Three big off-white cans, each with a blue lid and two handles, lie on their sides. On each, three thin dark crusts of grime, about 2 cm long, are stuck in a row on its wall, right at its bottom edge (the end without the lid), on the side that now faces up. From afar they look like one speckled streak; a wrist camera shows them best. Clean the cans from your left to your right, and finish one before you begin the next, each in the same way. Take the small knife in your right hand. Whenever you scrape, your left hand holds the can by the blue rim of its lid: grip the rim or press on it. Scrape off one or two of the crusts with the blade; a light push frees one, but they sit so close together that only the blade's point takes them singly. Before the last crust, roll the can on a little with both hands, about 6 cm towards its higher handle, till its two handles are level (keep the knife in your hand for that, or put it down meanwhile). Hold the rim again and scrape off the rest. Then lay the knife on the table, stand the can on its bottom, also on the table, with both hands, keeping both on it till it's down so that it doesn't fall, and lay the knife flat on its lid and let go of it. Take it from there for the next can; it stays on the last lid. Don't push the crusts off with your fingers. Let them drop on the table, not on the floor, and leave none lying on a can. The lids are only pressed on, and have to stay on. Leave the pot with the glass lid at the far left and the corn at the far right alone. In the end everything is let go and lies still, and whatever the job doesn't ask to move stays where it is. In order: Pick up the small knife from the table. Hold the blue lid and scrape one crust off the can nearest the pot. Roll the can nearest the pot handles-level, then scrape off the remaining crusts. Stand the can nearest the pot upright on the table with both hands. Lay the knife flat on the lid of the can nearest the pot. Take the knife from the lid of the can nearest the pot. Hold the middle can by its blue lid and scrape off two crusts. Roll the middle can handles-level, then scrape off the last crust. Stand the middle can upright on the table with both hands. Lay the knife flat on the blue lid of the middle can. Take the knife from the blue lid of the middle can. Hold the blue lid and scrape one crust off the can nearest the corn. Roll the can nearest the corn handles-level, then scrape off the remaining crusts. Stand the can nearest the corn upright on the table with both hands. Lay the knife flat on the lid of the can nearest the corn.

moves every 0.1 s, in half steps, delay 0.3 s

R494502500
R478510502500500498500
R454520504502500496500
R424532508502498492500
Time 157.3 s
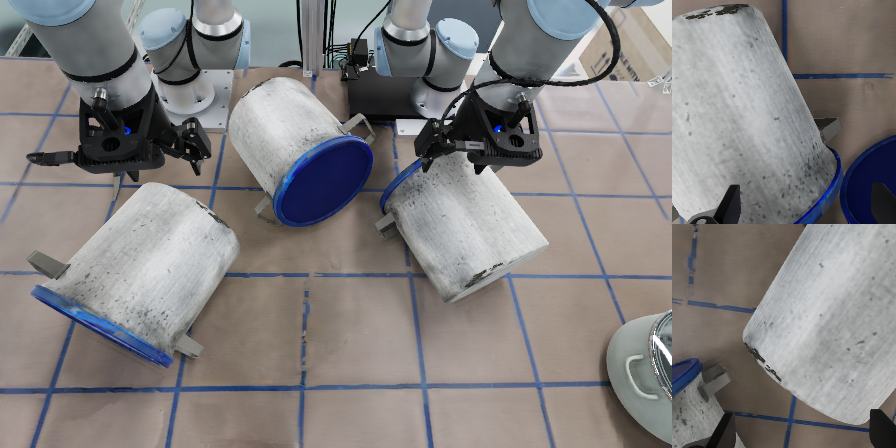C560 R440617335499600505401500483089 L553619343495600505400496497089

R392546514502498488500
R364560524500498486500
R338574536500498482500
R320588553498496480500
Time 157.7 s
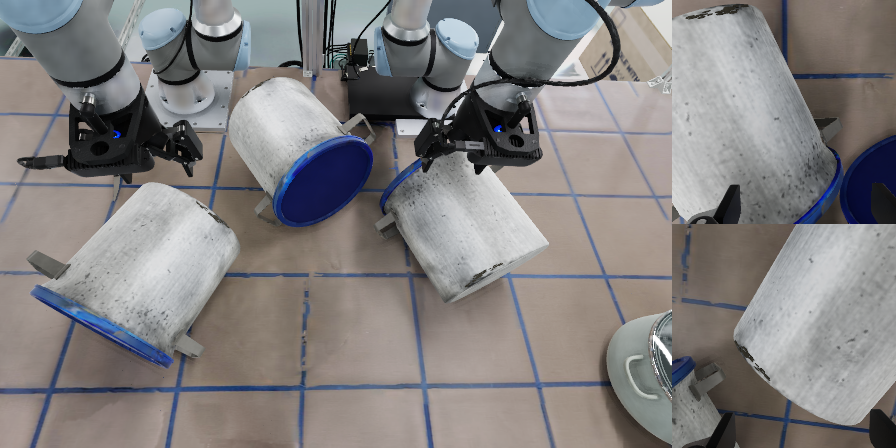C560 R435619336501600506401502483089 L553619343495600505400496497089

R308598569494496478500
R304608587492496476500
R306616605486496474500
R314624621482498474500
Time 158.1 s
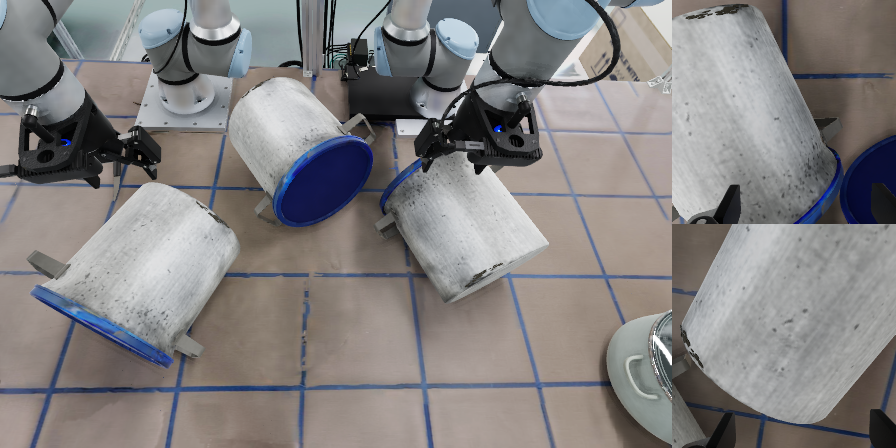C560 R417627340507600506402508482089 L553619343495600505400496497089

R328630635478498476500
R346632642472498478500
R366634648468500482500
R388634648466500486500
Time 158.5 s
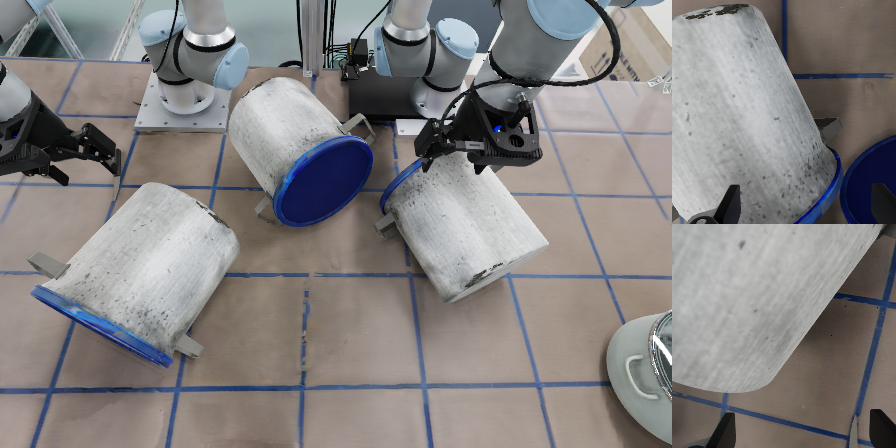C560 R393641351518598502404518480089 L553619343495600505400496497089

R410632644462500490500
R430628636462502494500
R450622626460502498500
R466616612460502502500
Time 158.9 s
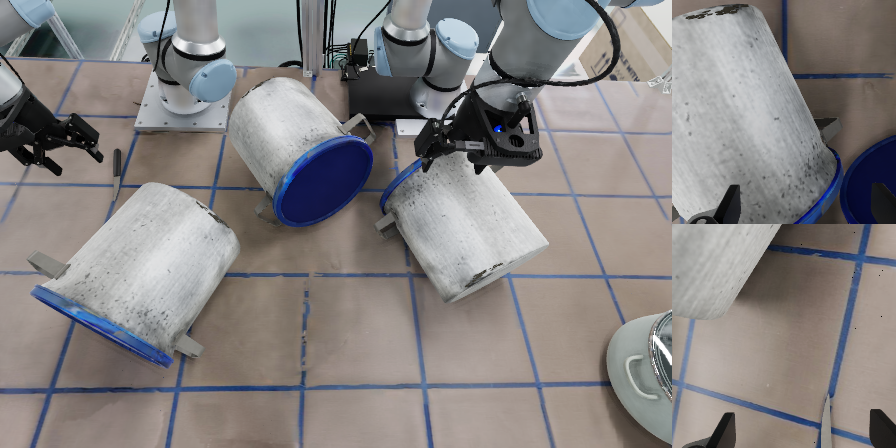C560 R376657369526596491406524477089 L553619343495600505400496497089

R478608596462504506500
R488600580464504510500
R494590566468504512500
R498578552472504514500
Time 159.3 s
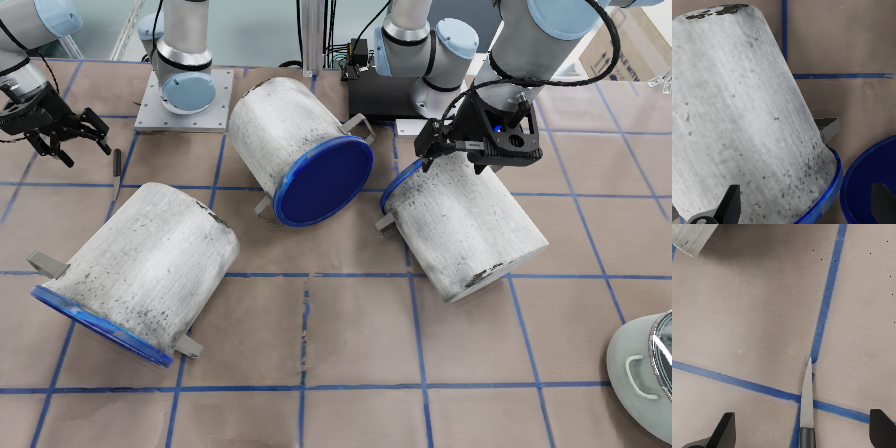C560 R369672384528593475406522474089 L553619343495600505400496497089

R502566538476504514500
R502552528482504512500
R502538518486502510500
R500524510492502506500
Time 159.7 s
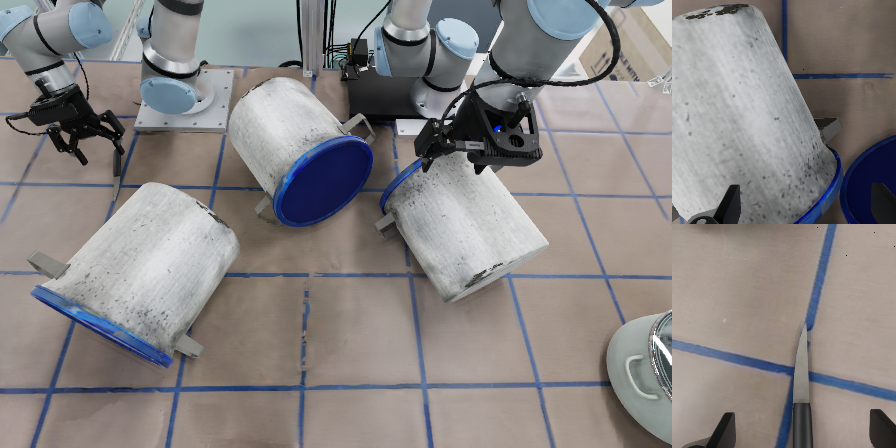C560 R368683393524589462405514473089 L553619343495600505400496497089

R500512504496500504500
R500506502
hold
hold
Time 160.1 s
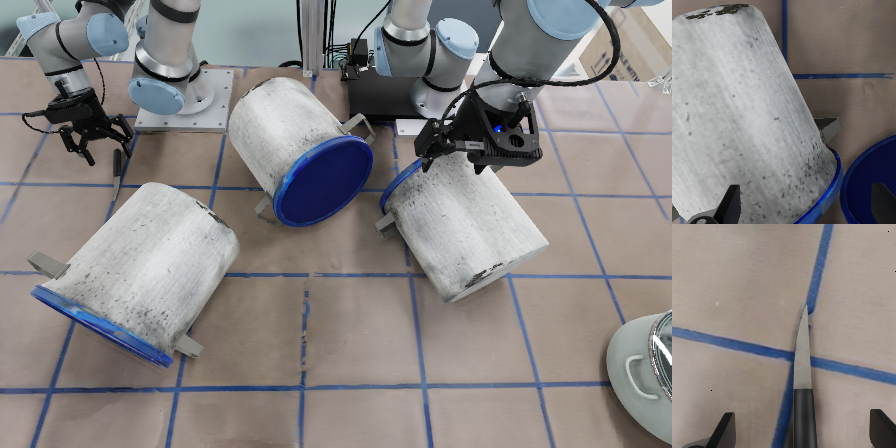C560 R368689396520588456404508474089 L553619343495600505400496497089

hold
hold
hold
R498502498500502500460
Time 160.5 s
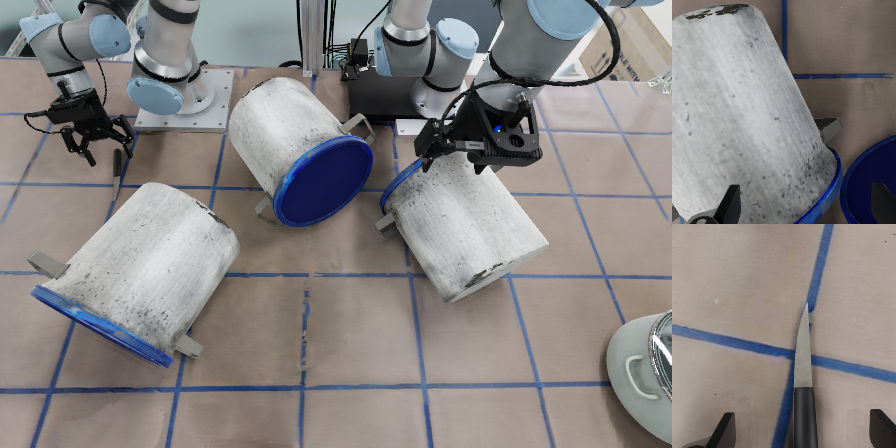C560 R368689396519588456404508473089 L553619343495600505400496497089

R500504496500502500460
R500508494500502500460
R500510494
R500510494500500500466
R502510494500500498481
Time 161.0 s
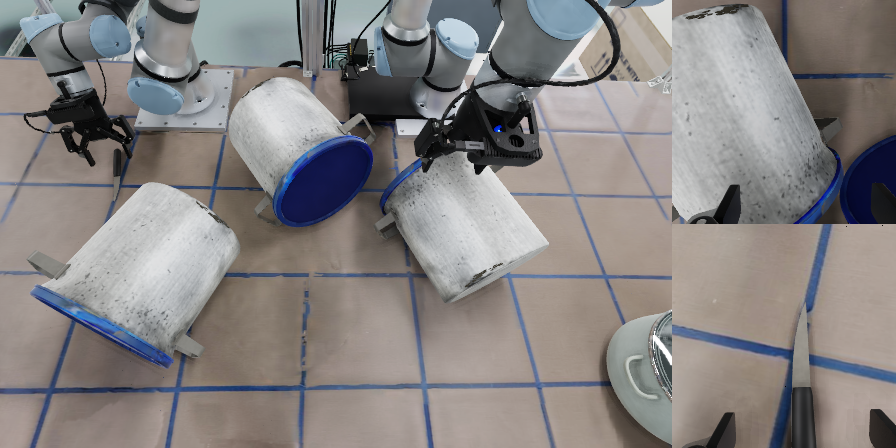C560 R368689396519588456404507474081 L553619343495600505400496497089

R502510494500500498490
R502508494500500498487
R502508494
R502508494
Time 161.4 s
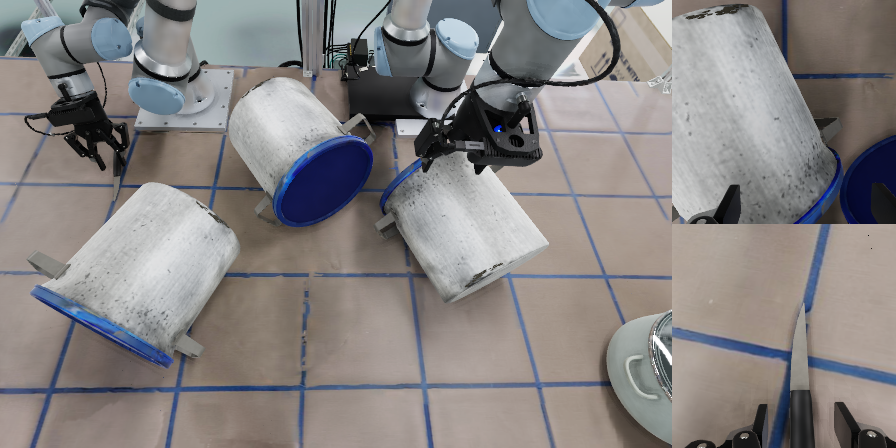C560 R368690395518588456404507474044 L553619343495600505400496497089

R500508496
R500508496
R500508496500500500492
R502508498500500500492
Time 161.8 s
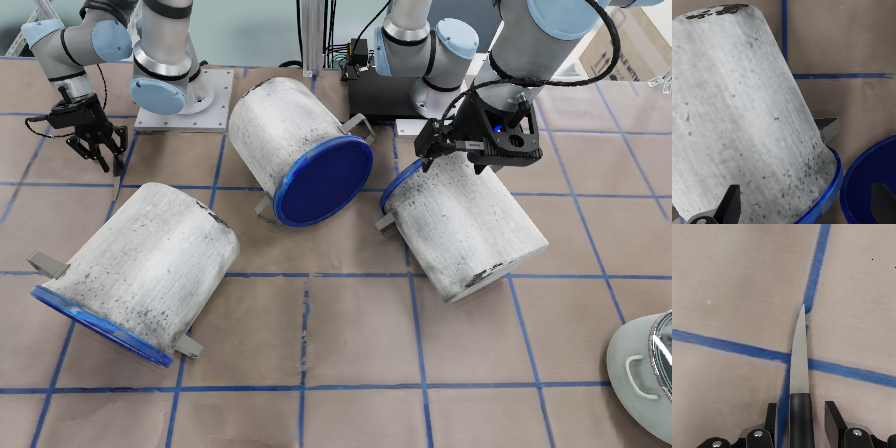C560 R368691395519588456404508474036 L553619343495600505400496497089

R502508498500500500490
R502506500
R502506500
R502506500
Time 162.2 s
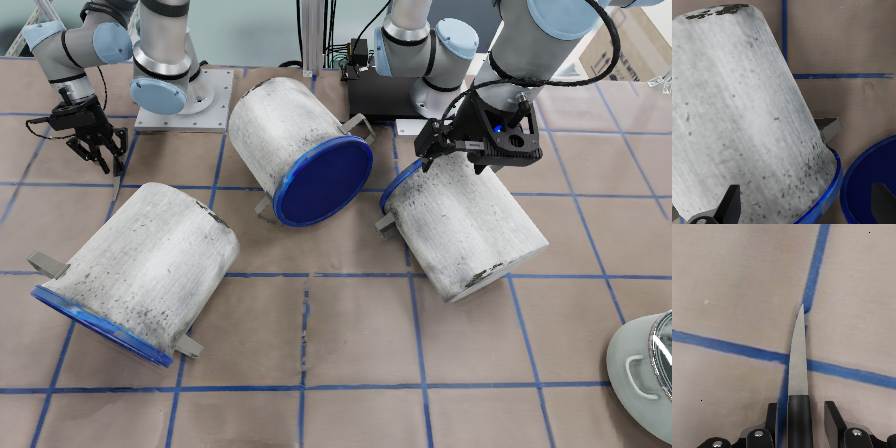C560 R368692394519588456404507474032 L553619343495600505400496497089

R502506500
R500506500
hold
hold
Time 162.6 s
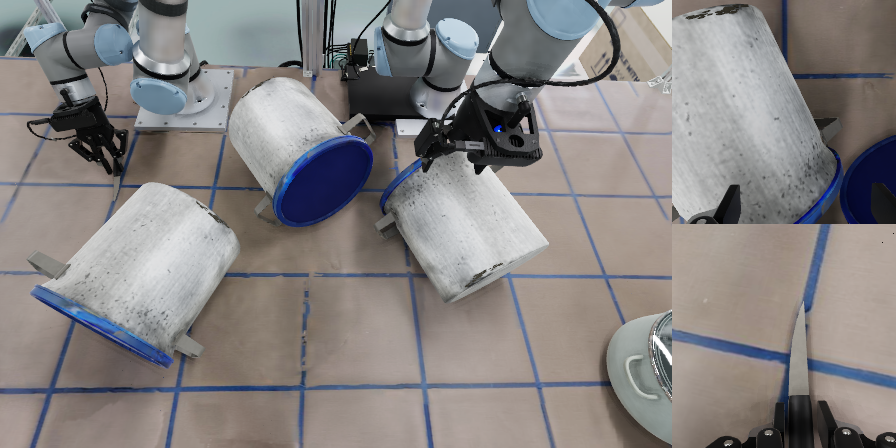C560 R368693394519588456404507474026 L553619343495600505400496497089

hold
hold
hold
hold
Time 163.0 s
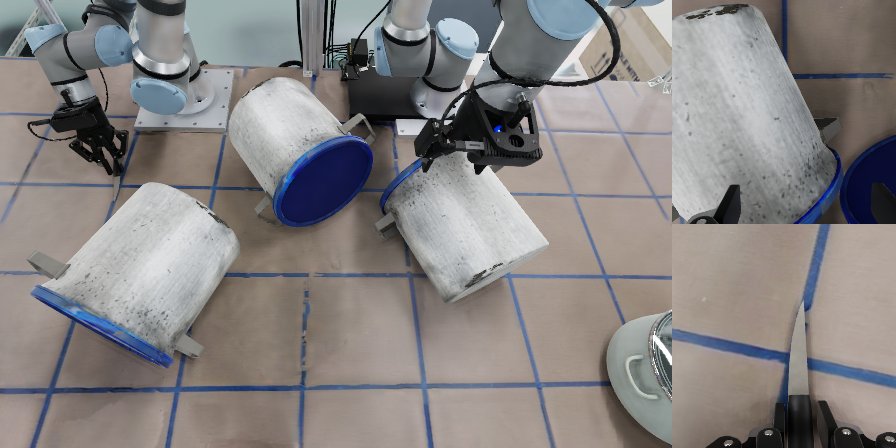C560 R368694394519588456404507474026 L553619343495600505400496497089

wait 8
R502500500
R502498500
hold
R502498500500500500475
R502498500500500500475
R500498500500500500475
hold
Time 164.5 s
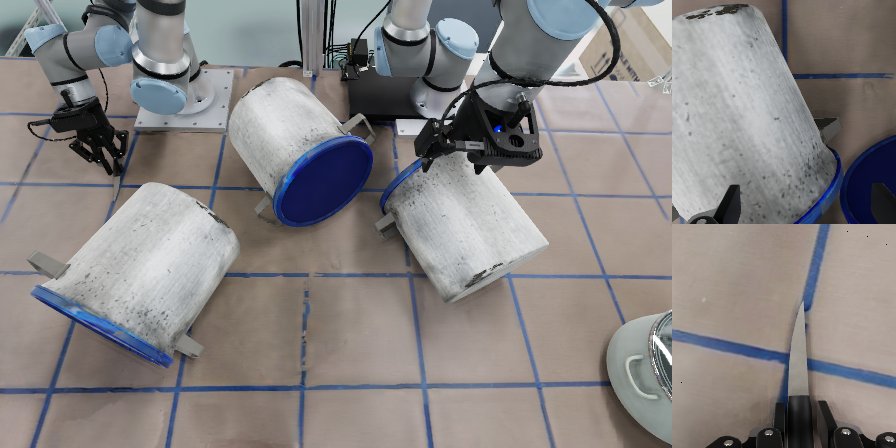C560 R368694394519588456404507474026 L553619343495600505400496497089

R500496498500500500484
R500494498500500500484
R512468492500494500484
R526442488500486500490
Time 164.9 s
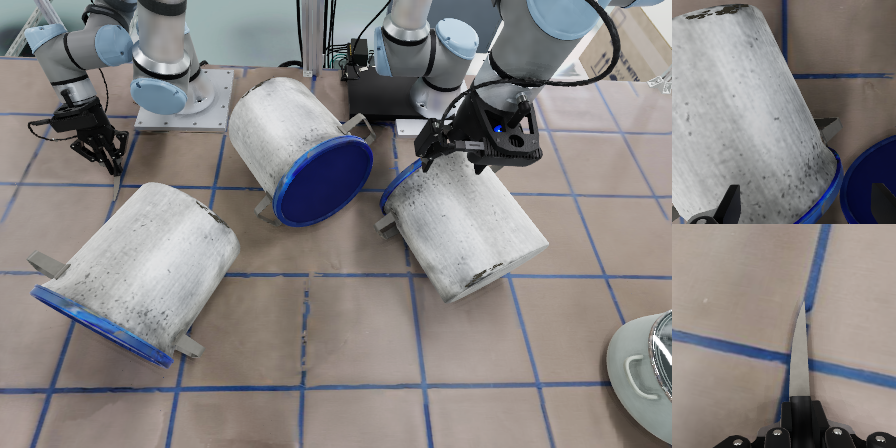C560 R368693394519588456404508474017 L553619343495600505400496497089

R548408478498474500490
R568382468498462500490
R582364462498454500490
R592354458498450500490
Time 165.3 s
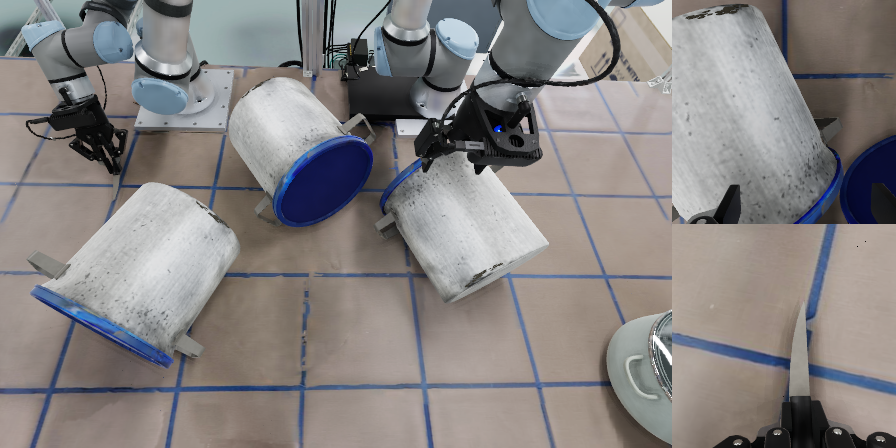C560 R369690393520588456404508472017 L553619343495600505400496497089

R598348456498448500490
R576384468498460500490
R578382468498458500490
R568398472498464500490
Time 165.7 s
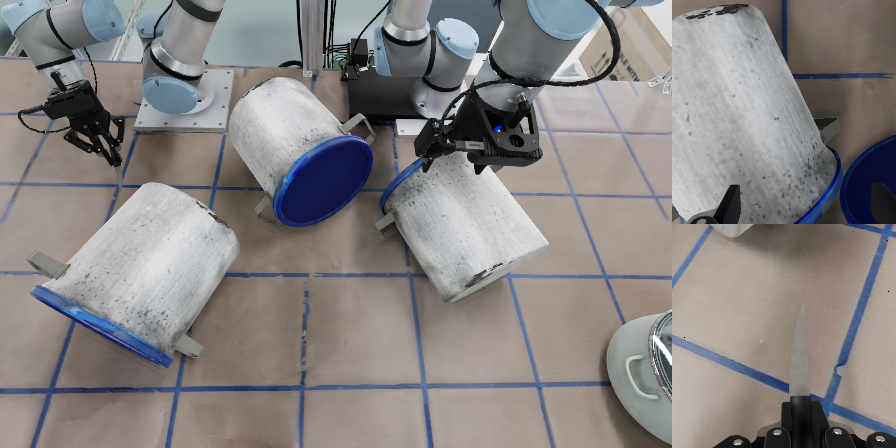C560 R378675389527587460411507456017 L553619343495600505400496497089

R564404472498464500490
R546428478498474500490
R530452486498482500490
R516474492498490500490
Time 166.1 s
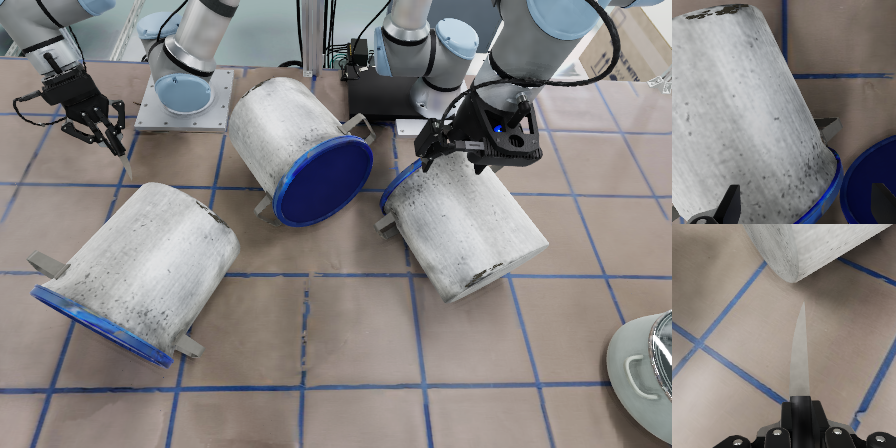C560 R387661385534587464420507441017 L553619343495600505400496497089

R508488496
R504494498
hold
hold
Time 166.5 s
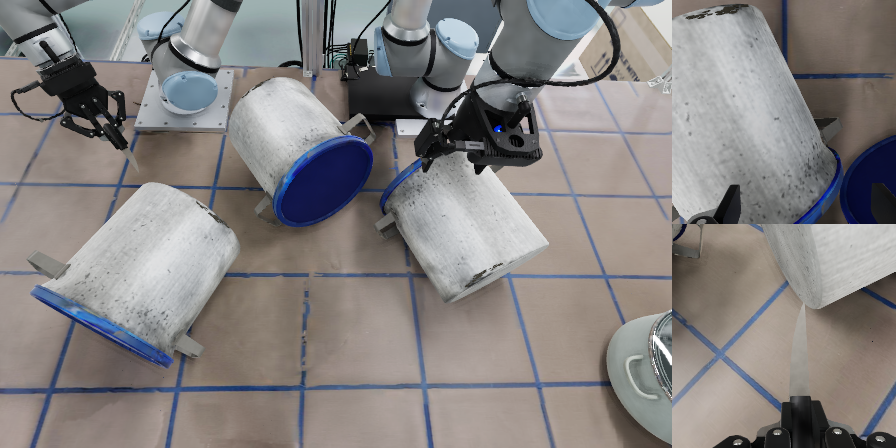C560 R392654383537587467425507434017 L553619343495600505400496497089

hold
hold
hold
L500500502
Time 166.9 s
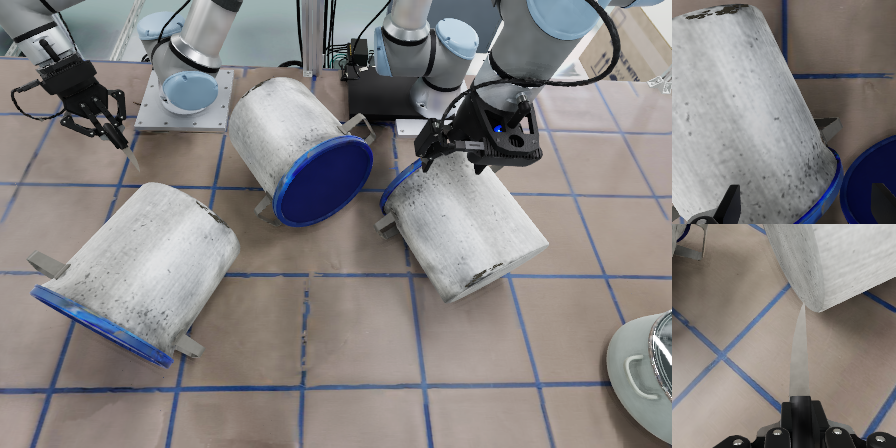C560 R392653383537587467426506433017 L553619343495600505400496497089

L504502506500504504500
L506504514500508508500
L510506522500514512500
L514506532498520518500
L518508540498524522500
L520510548494530526500
L520512554492534530500
L518512558488538534500
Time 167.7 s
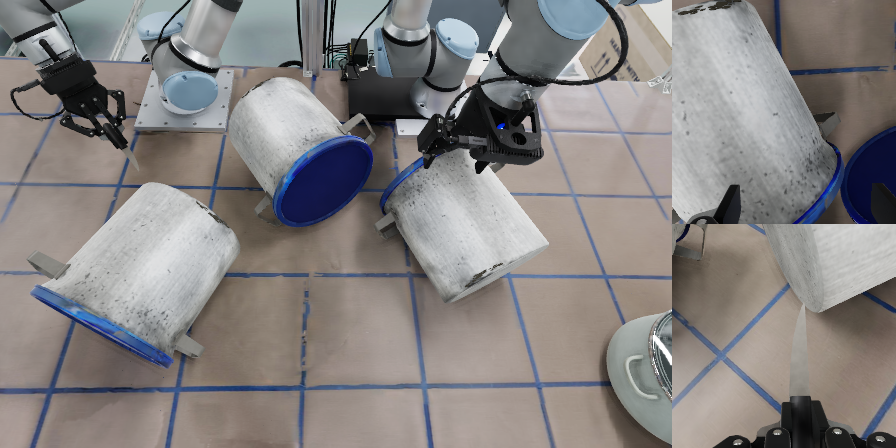C560 R392653383537587467426506433017 L554619345491599505400491503089

L516512560482540538500
L514514562478542540500
L510514560472542540500
L506514558466544540500
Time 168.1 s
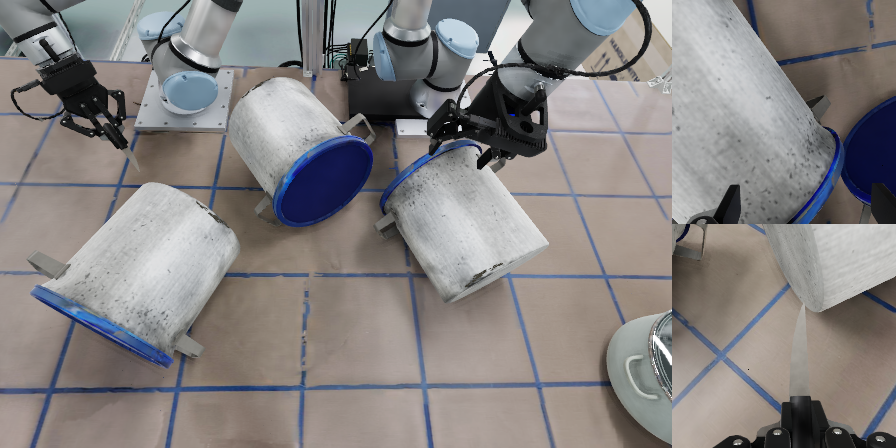C560 R392653383537587467426506433017 L557621352480598505403480516089

L504512554460542540500
L500512550454542538500
L498510544448540534500
L496510536444538532500
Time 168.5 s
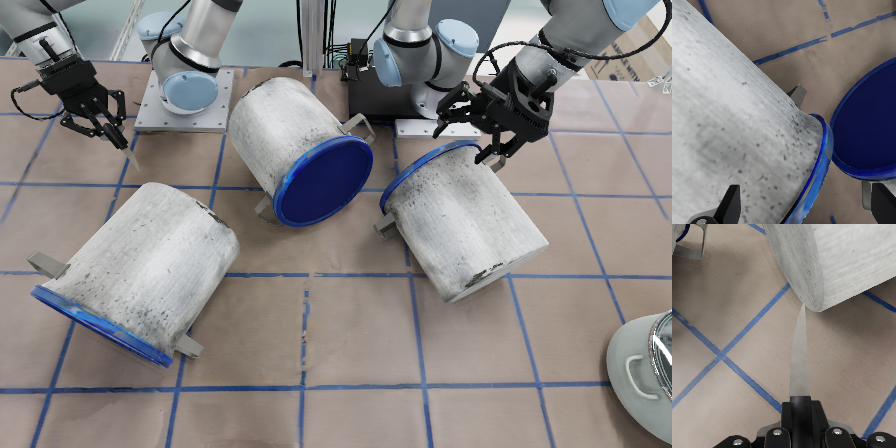C560 R392653383537587467426506433017 L558622359464593500413467536089

L496510530442534528500
L496508524440530524500
L498508518440528518500
L498508512440524514500
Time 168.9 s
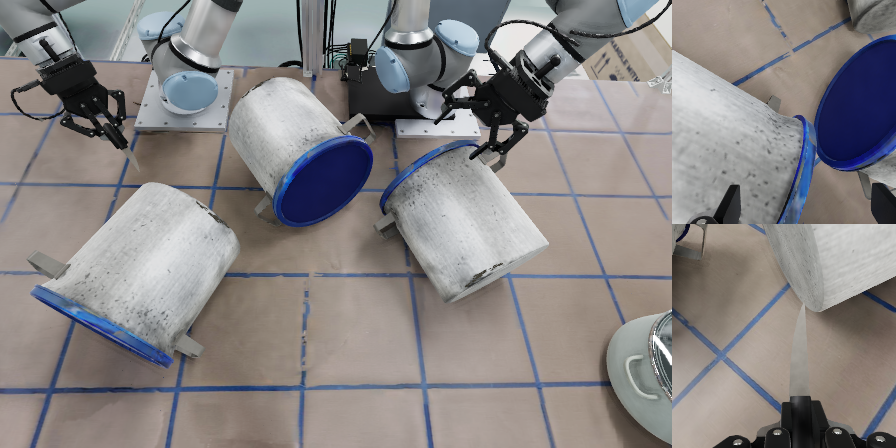C560 R392653383537587467426506433017 L558623364449586489426464557089

L500506508442520510500
L500506504446516508500
L502506502452514506500
L502504500458510504500
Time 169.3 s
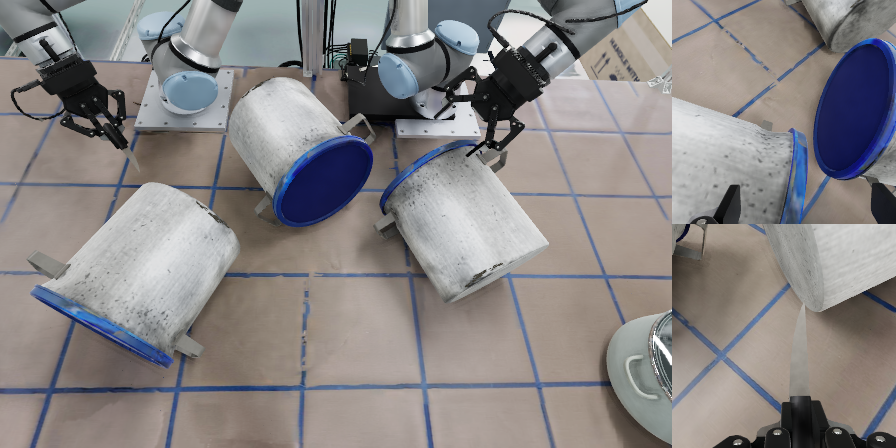C560 R392653383537587467426506433017 L558624367440576476437474573089

L502504500466508502500
L502502500476504500500
L502502500484502500500
L500502500492502500500
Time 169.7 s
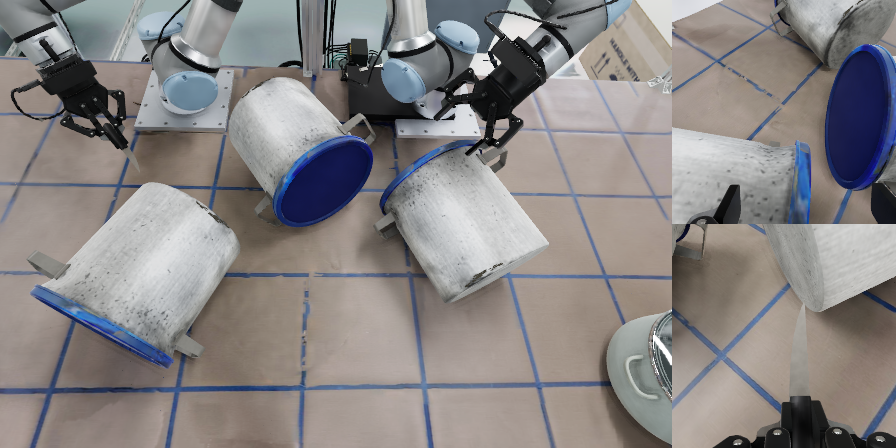C560 R392653383537587467426506433017 L558625367436568464442488581089

hold
hold
hold
hold
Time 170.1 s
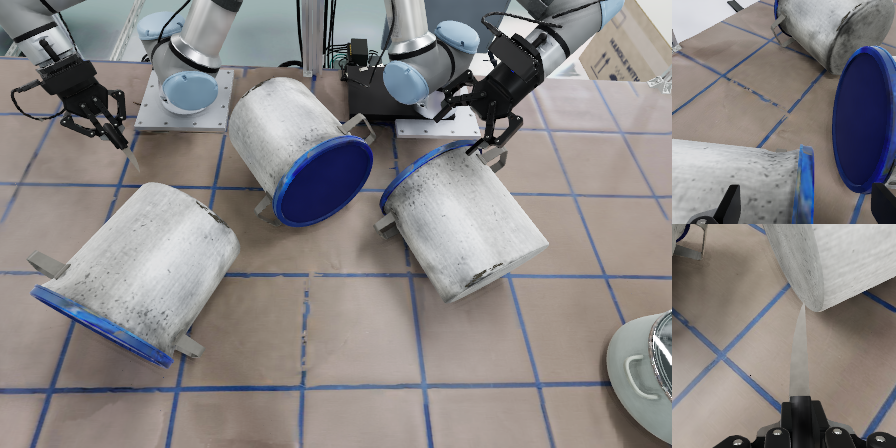C560 R392653383537587467426506433017 L558625368436565460443494582089

hold
hold
L500502500500500500460
L500506500500500500460
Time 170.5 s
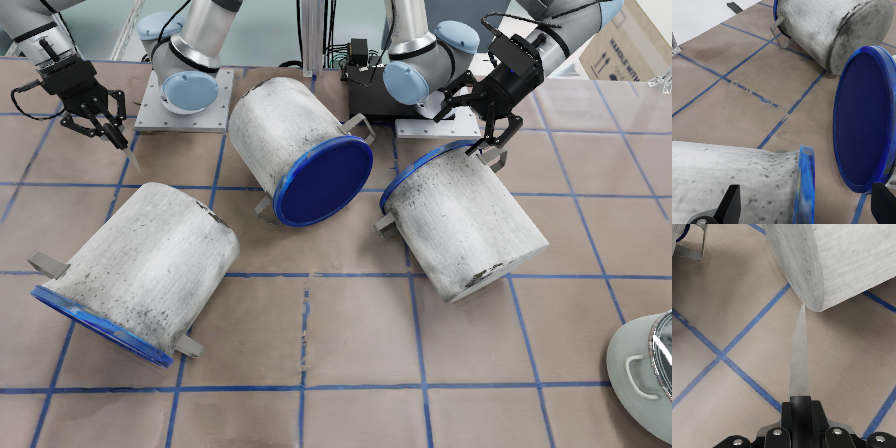C560 R392653383537587467426506433017 L558625367435565460444495583089

L500506500500500500460
L500508500
L500508500500500500460
L500510500500500500460
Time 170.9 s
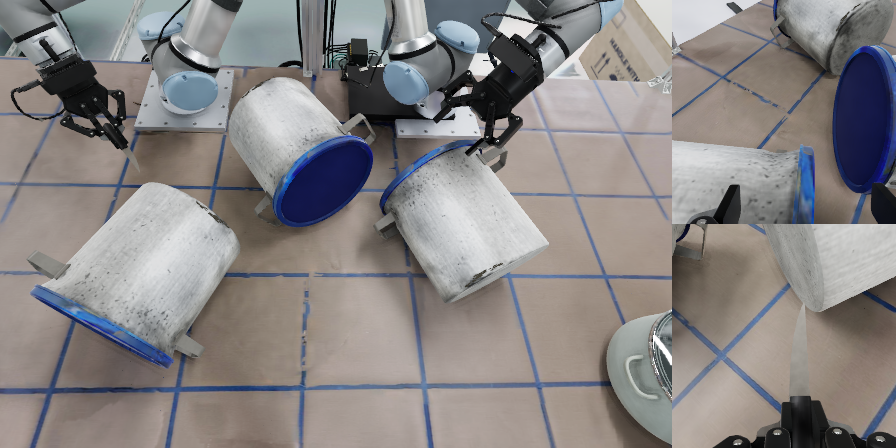C560 R392653383537587467426506433017 L558626367435565460444495583084

L500510500500500500460
L500510500500500500460
L500508500500498500460
L500508500500498500468
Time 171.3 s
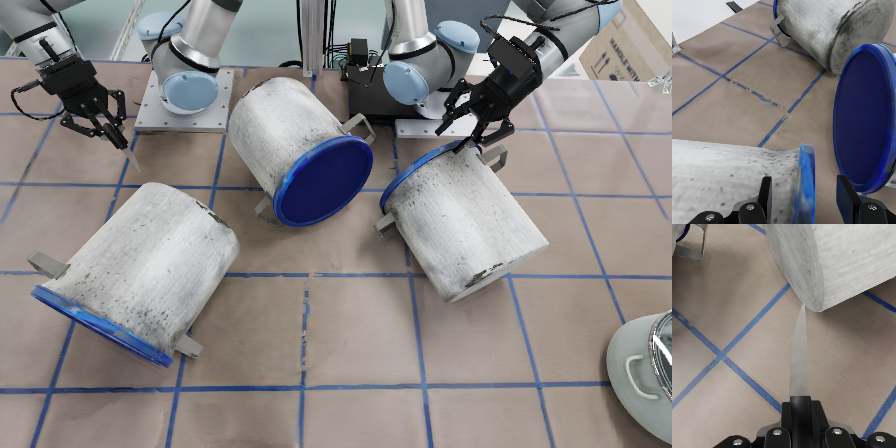C560 R392653383537587467426506433017 L558627368435565460444495583046

L500508500500500500482
L502506500500500500491
L502506500500500500494
L502506502
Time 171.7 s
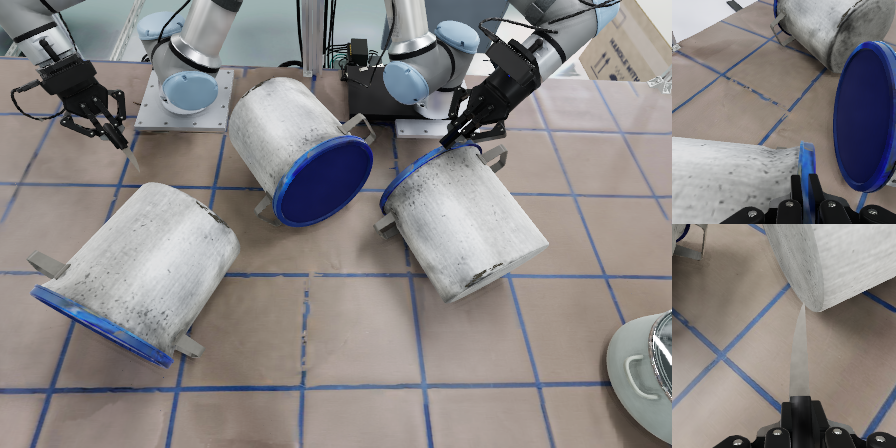C560 R392653383537587467426506433017 L558628368435565460443495582008

L502506502
L500506502
L500506500
L500504500
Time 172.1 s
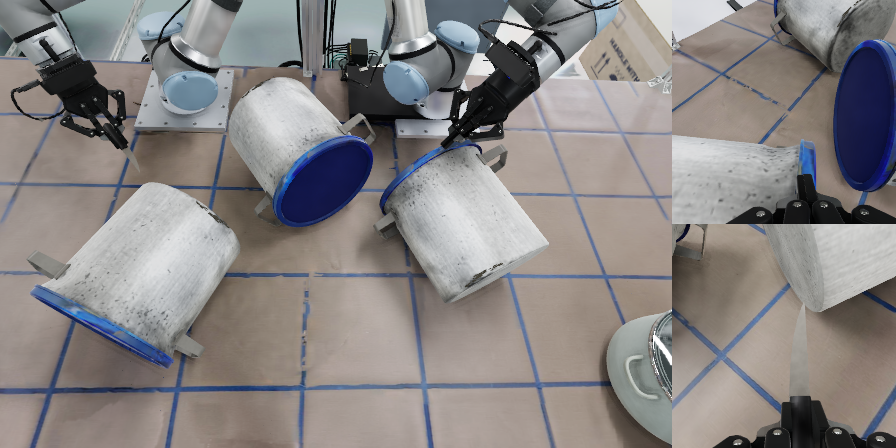C560 R392653383537587467426506433017 L558628368435565460443495582001

hold
hold
hold
hold
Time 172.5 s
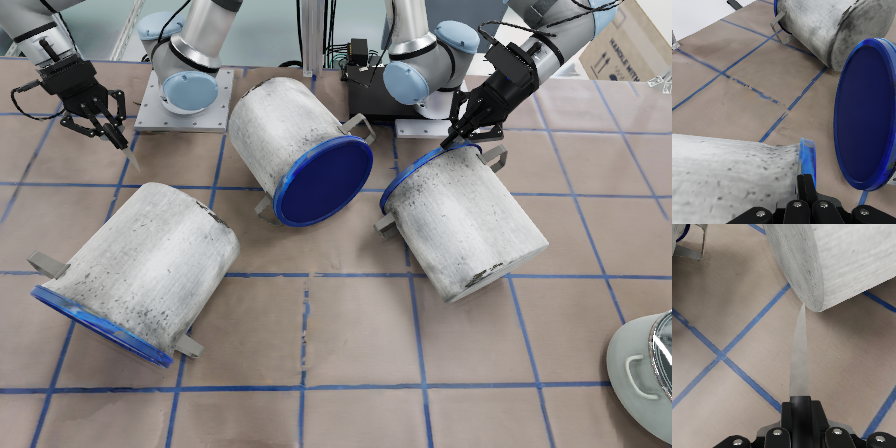C560 R392653383537587467426506433017 L558629368435565460443495582001

R500496496
R498484486500496500490
R498464470500490500490
R500442448500482500490
R504420424500476500490
R510400394500468500490
R522386364500462500490
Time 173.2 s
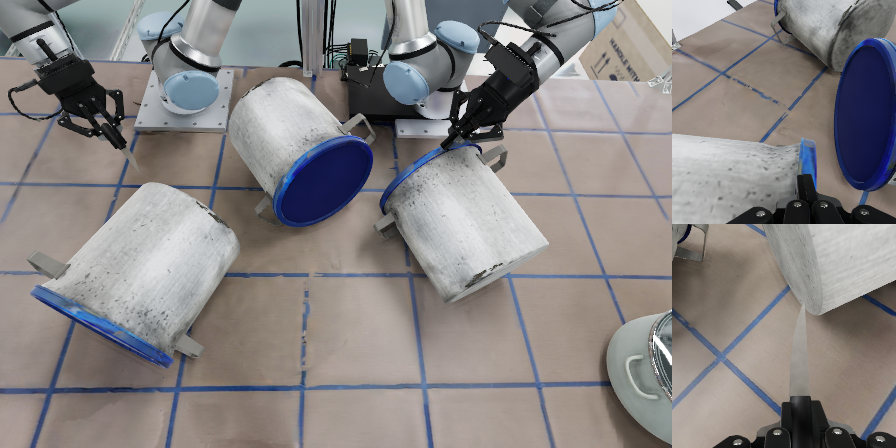C560 R392651381538587467427506432017 L558629368435565460443495582001

R539380334498456498490
R565380302498450498490
R599386276498446498490
R587416320498458498490
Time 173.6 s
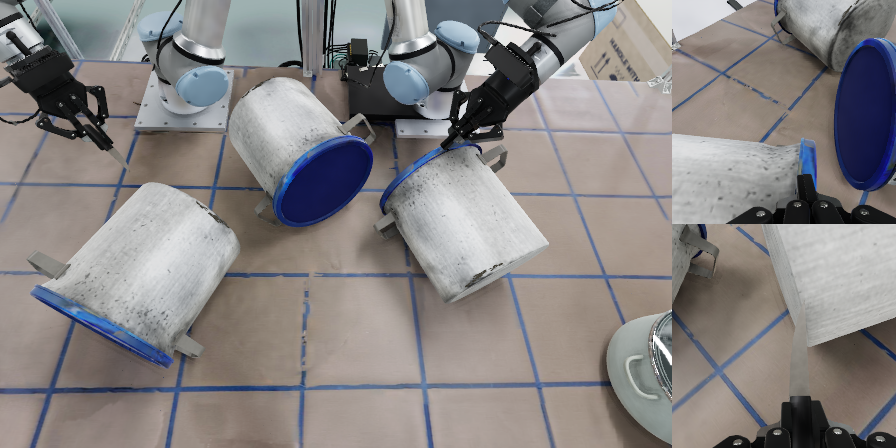C560 R393640370541587472436506424017 L558629368435565460443495582001

R623428306498454498490
R663440296498452498490
R642458338500462498490
R689466321500456498490
